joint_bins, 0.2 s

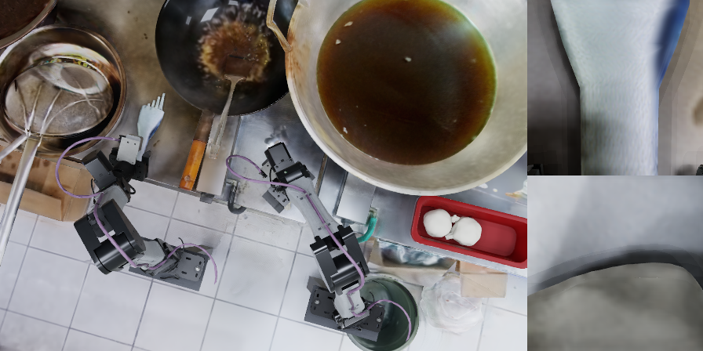R joints 41 119 81 -52 0 -19, 284 -13 24, -1 -1 -100, 87 -50 -1, 89. L joints 48 96 29 9 30 39, 276 436 15, 68 0 -73, 0 -100 0, 55. Camera 140 18 1384, 12 3 -99, 26 -96 0

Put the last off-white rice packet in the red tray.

128 128 128 128 128 128 255 129 128 128 129 129 128 159
